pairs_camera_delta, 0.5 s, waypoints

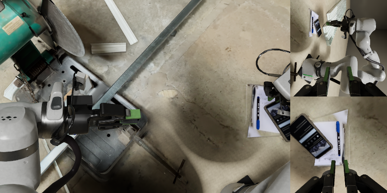R 433 3 907, 0 34 94, -99 -16 6, 21. L -28 52 689, 97 -2 25, 22 -39 -89, 37. Camera 1000, 0 -36 -93

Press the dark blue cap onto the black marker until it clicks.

R: position x=+1 y=+1 z=-3 rotation rx=-0.5 ry=-0.1 rz=-0.1 grip=+1 | L: position x=+0 y=+0 z=+0 rotation rx=+0.0 ry=+0.1 rz=+0.1 grip=+1
